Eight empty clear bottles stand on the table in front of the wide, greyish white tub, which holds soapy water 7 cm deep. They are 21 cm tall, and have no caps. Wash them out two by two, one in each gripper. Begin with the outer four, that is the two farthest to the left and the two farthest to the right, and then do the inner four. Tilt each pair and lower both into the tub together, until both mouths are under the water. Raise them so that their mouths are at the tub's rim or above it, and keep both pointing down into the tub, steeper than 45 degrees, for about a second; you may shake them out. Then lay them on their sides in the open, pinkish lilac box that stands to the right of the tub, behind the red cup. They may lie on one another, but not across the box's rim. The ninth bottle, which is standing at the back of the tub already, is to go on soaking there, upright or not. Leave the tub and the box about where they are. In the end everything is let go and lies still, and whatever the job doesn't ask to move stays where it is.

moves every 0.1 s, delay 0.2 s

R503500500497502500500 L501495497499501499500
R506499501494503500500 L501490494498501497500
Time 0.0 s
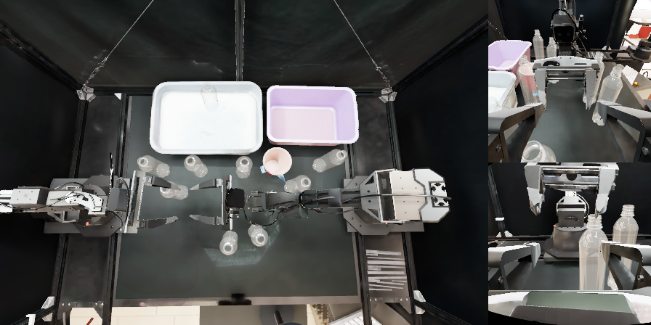C580 R465665252400502498502497400067 L461657251596529497502505600067

R513496501486507500500 L501483485494503495500
R520491499480510501500 L501476477491505493500
R532486500472515503500 L500478469485506494500
R540485503467519504500 L499481464479507495500
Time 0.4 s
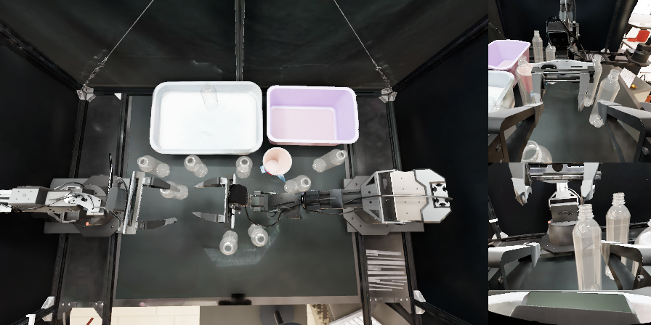C580 R467668254400504503497490401067 L461656250596528496502508600067

R548486508465524506500 L499490467477507497500
R533489505477516505500 L500495477482504497500
R535491506477517505500 L500504478481502499500
R544495509475522506500 L499513478480501500500
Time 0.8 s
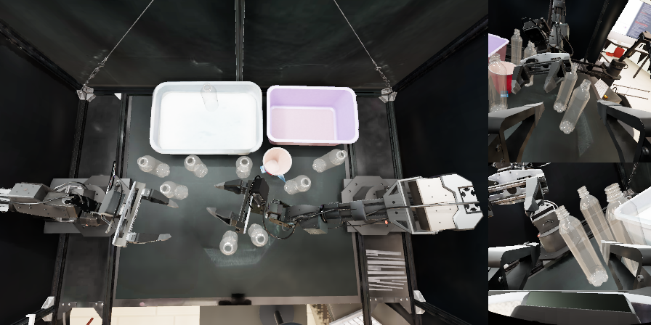C580 R480666256403507524476454415067 L460651240596521484510528596067

R534494504482517505500 L499514483483500501500
R538497501482518505500 L500520485481497501500
R550506502483523505500 L500529490483493502500
R562511499483529505500 L500536492485490503500
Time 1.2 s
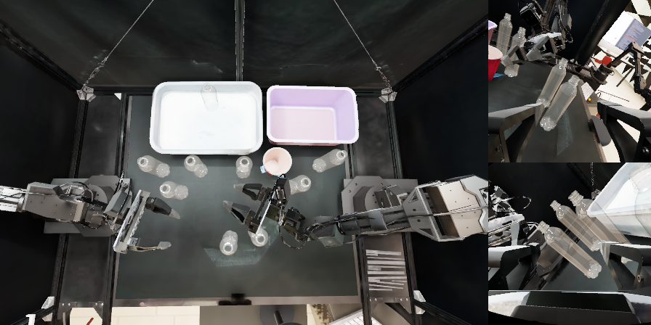C580 R494665259412511545461430441067 L460656234596517478512547588067

R566520491488528502500 L498539500492484503500
R567527488491527501500 L497539505499481504500
R562534485499522495500 L493538509507477505500
R556540482505518488500 L491537513513474505500
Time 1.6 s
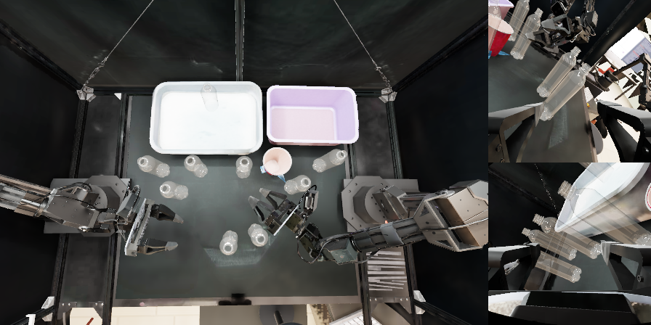C580 R514670259430519569450418472067 L460668231598519489498560580067

R549544482513514478500 L485536516518471506500
R544546482518512470500 L483533517522469506500
R537541489522510465500 L478532519525467506500
R534536495524509463500 L474532521526465506500
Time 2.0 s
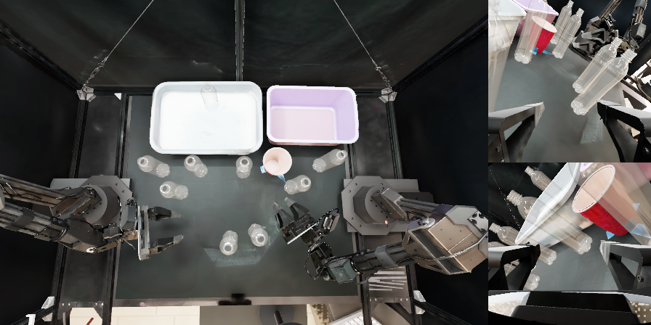C580 R534684254451523584432430479067 L457684236593527523466546582067

R528528502523508466500 L474528523526466505500
R524522504521507470500 L474524524525468504500
R518516504516506476500 L478517521522474503500
R514512502513505480500 L482513518518479503500
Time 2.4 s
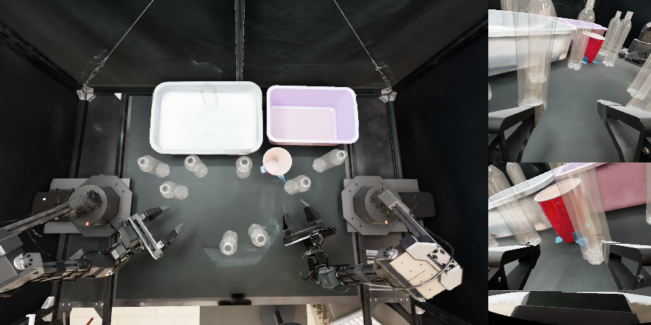C580 R545696253470515594407472475067 L448696243572521566431517571067

R509508501509503487500 L487507514512485502500
R507505501506502491500 L491503509508489501500
R503502500503501495500 L495499504504494500500
L498497502502498499500
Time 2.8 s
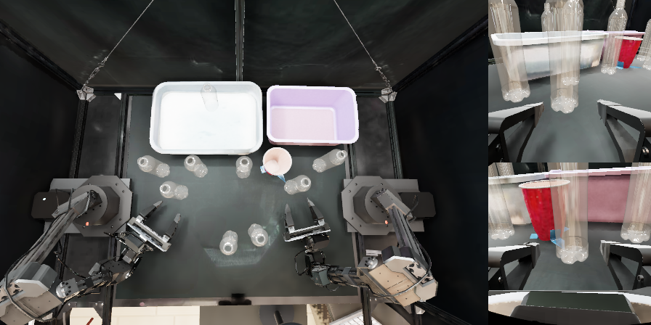C580 R550700254478507597402496478067 L443702249554509584416501554067

L500496501
L500495501
L500495500
L500495500
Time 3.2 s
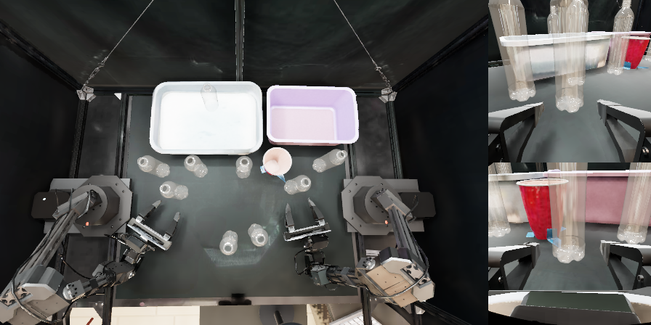C580 R551700254479507598402499479067 L442703250551507586414499551067

L500496500
L500497500
L500497500
hold
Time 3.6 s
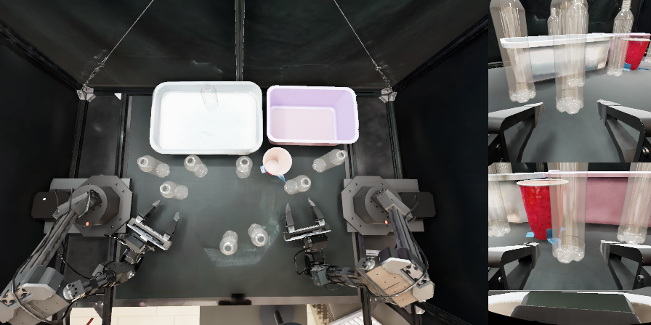C580 R551700254479506598402500479067 L442702250551506586414499551067

hold
hold
hold
R499500502 L501500503
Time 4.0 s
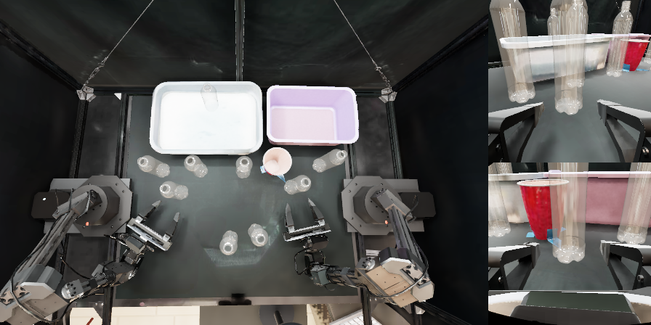C580 R551700254479506598402500479067 L442701250551507586414500551067

R499500506 L503501506
R498501515 L508501514
R496502524 L512502521
R496501532 L514503526
R496501535 L515503528
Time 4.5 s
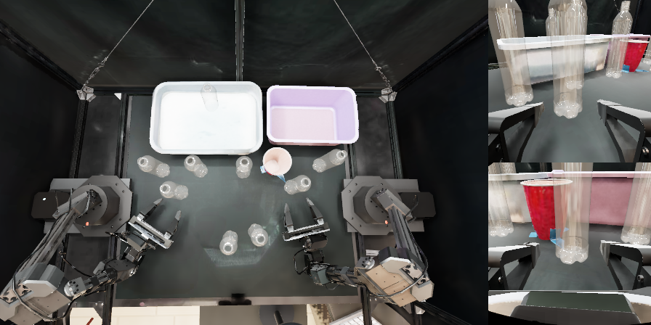C580 R549701256477506597403500477067 L444701252552506585414500552067

R497501530 L513503524
R497500526 L511503521
R499499518 L507503514
R500499513 L504503510
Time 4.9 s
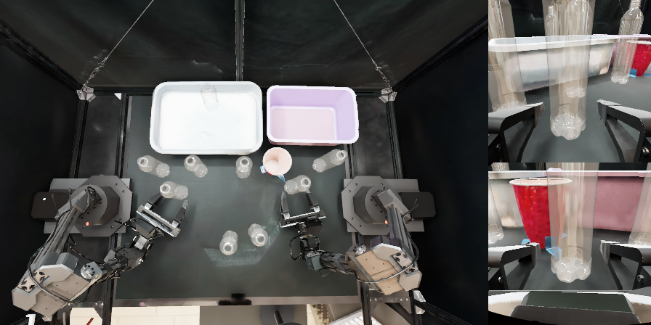C580 R547702266479506597402501478067 L449702261551506586414501551067

R501498507 L501503505
R502498505 L500503503
R503498504 L499503502
R503498504 L499503502
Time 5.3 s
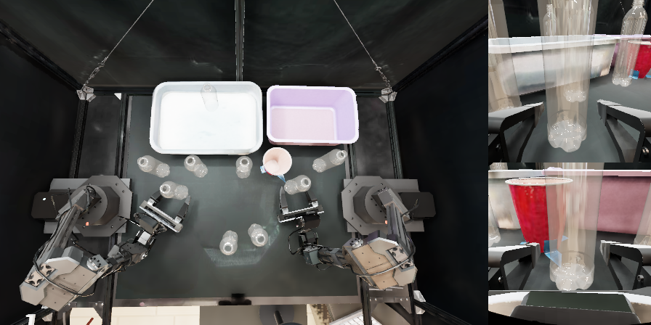C580 R546702269478506597402501478067 L451702263551506586414501551067

R503498504 L499503502
R502498504 L499503502
R502498503 L499502502
R501499502
hold
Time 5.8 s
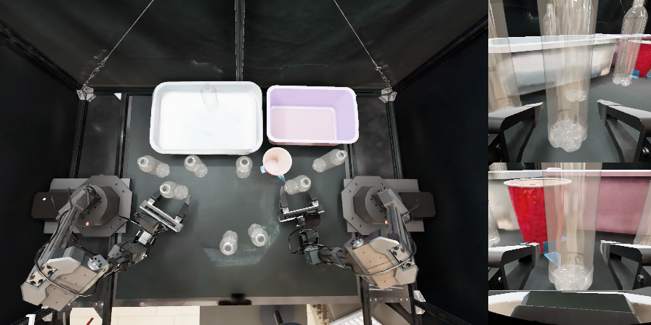C580 R547702269478506597402500478067 L451702264551506586414501551067

hold
hold
hold
R500500500500500500460 L500500500500500501460
R500500500500500500460 L500500500500500500460
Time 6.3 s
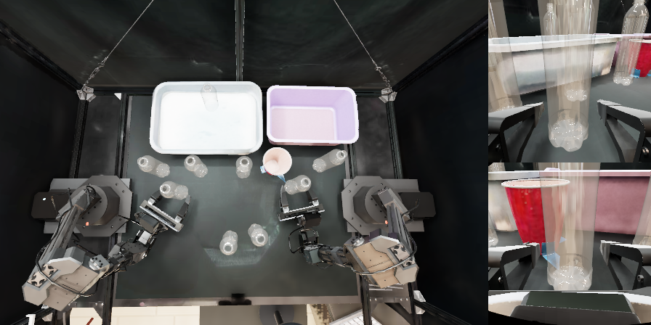C580 R547701270479506598402500479067 L451702264551506586414500551067

R500500499500500500470 L500500500500500500471
R500500500500500500476 L500500500500500500475
R500500500500500500476 L500500500500500500475
R500500500500500500476 L500500500500500500475
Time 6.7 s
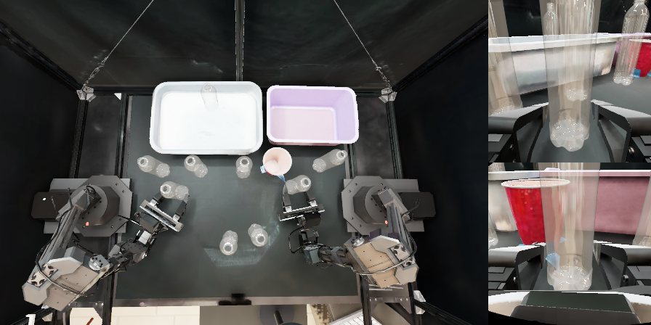C580 R547701270479506598402500479050 L451702264551507586414500551050

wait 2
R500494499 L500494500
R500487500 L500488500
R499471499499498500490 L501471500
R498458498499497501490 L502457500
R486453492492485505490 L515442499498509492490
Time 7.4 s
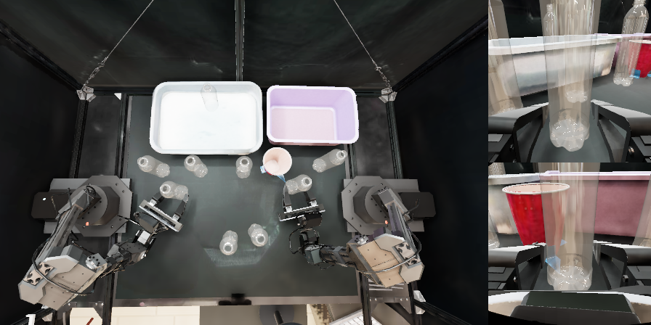C580 R547698270479507598402499479050 L451700264551507586414499551050

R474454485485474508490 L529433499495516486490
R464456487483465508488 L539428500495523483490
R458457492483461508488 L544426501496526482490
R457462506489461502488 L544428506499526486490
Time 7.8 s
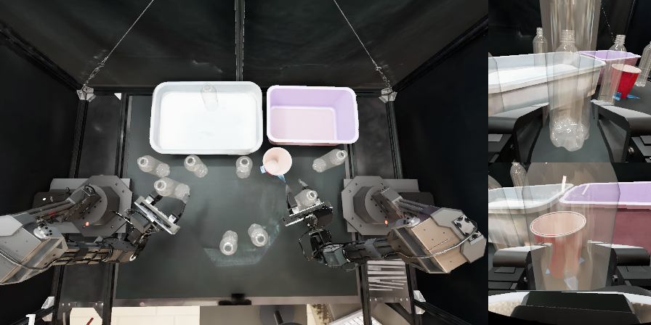C580 R541683268460516590408489461038 L457681264562504579421509561050

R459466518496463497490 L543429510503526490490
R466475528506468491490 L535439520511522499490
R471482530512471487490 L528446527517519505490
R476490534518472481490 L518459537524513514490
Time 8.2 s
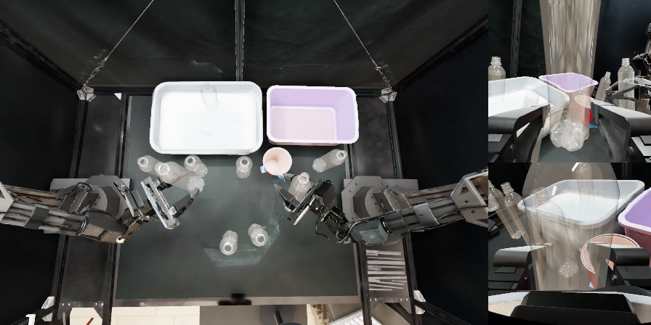C580 R528669271425526561434480428037 L471657268582495558444519581050

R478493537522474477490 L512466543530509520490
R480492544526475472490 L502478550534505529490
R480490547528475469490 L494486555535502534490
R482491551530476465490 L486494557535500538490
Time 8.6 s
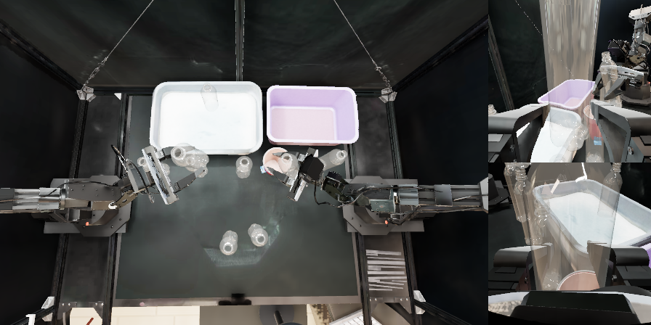C580 R522666282416533543455504411037 L475647281589497545455491589050

R483493551530478464490 L481497557534499540490
R487495535521486475490 L488494538523500526490
R488494538522488472490 L486494537521500527490
R487491545527486467490 L483494542524501533490
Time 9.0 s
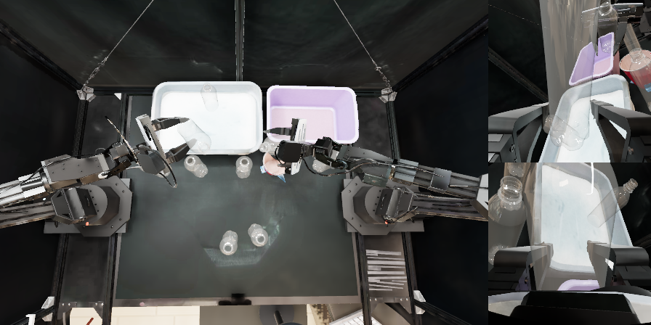C580 R517664298421552533493546411037 L469648300586521547474438574050

R488489553530487460490 L475498553527500542490
R488487555531489458490 L472500556526499544490
R488485553530491456490 L472501554524500546490
R486484549530491455490 L472501553523501548490
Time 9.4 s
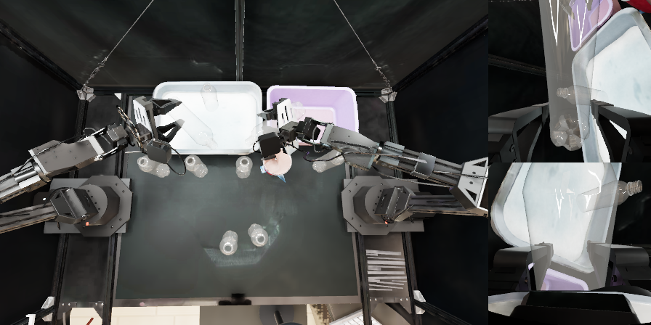C580 R514663311439569540529566431037 L461651314572541555508416553050

R486483545528493454490 L472503551521501549490
R487484543526496454490 L472505549519500549490
R487488538523499456490 L475508543516500546490
R489492534522501459490 L478508540514500543490
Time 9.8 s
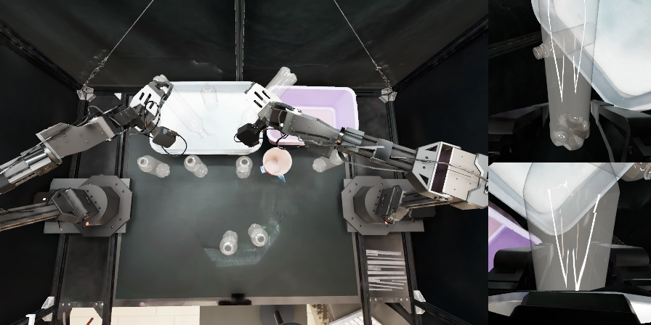C580 R512660331481574564576553462037 L448656333537562569565430529050

R490505524517502469490 L486515530510500532490
R491515516513502478490 L493521522508500523490
R492525507507501489490 L500526512505500510490
R494529501503500496490 L504530505503500503490
